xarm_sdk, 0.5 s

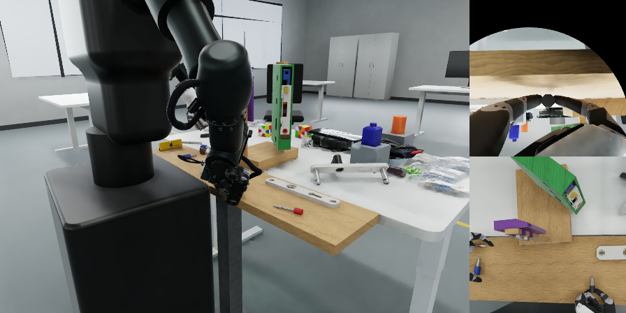R 229 -140 18, 79 12 -60, -12 99 3, 13, tips -3 119 202, -4 153 207, -13 120 143, -34 125 145, -52 130 146. L 284 144 122, -35 -67 -65, 90 -5 -43, 93, tips 10 78 206, 12 190 214, 20 120 144, 41 126 145, 59 131 145. Camera -231 -769 348, 55 78 -30, 81 -58 -1
right.set_servo_cartesian([228.8, -140.4, 17.5, 177.1, 53.2, -175.2])
right.set_gripper_position(105)
right.move_thumb(-3.1, 119.2, 202.2)
right.move_index(-3.7, 153.2, 207.1)
right.move_middle(-12.7, 120.2, 143.3)
right.move_ring(-33.8, 124.7, 144.7)
right.move_little(-51.8, 130.4, 146.1)
left.set_servo_cartesian([283.6, 143.9, 121.6, -146.6, 38.4, 109.0])
left.set_gripper_position(750)
left.move_thumb(9.6, 77.9, 205.8)
left.move_index(11.6, 190.0, 214.3)
left.move_middle(20.2, 119.6, 144.0)
left.move_ring(40.6, 125.6, 145.0)
left.move_little(58.5, 130.8, 145.5)

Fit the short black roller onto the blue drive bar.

right.set_servo_cartesian([262.8, -115.1, 74.6, 195.0, 58.2, -146.9])
right.set_gripper_position(0)
left.set_servo_cartesian([283.8, 143.7, 121.9, -146.6, 38.3, 109.0])
left.set_gripper_position(782)
left.move_thumb(9.6, 78.0, 205.8)
left.move_middle(20.2, 119.7, 144.0)
